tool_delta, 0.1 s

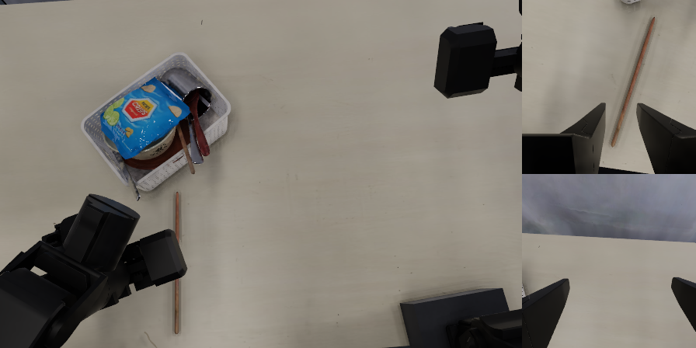R 250 417 274, -14 64 75, 98 1 17, 86. L -185 639 37, 5 97 22, 94 -13 33, 26. Camera 769, 0 96 26, 100 0 0

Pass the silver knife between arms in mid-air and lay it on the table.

R500500500 L533514498490490476499
